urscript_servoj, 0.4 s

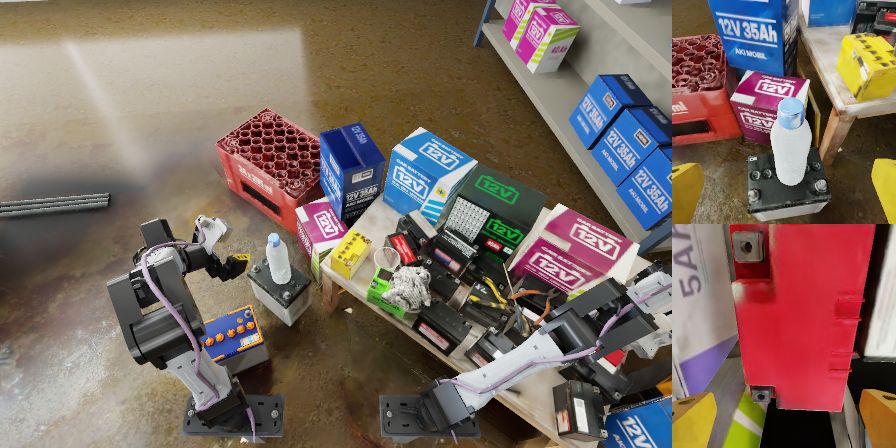R joints -66 135 114 -65 -1 72, 192 -641 113, 4 -5 -100, -67 74 -6, 78. L joints 29 100 52 -17 60 60, 368 248 176, 60 -66 -45, -73 -68 1, 93. Camera -123 14 989, 57 -2 -82, 0 -100 2
servoj([-1.1563, 2.3616, 1.9867, -1.1369, -0.0136, 1.2506]) # right
rq_move(44) # right
servoj([0.5003, 1.7442, 0.9107, -0.2951, 1.0504, 1.0541]) # left
rq_move(3) # left

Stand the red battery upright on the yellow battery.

servoj([-1.1729, 2.3543, 1.9547, -1.1079, -0.0417, 1.2706]) # right
rq_move(43) # right
rq_move(0) # left
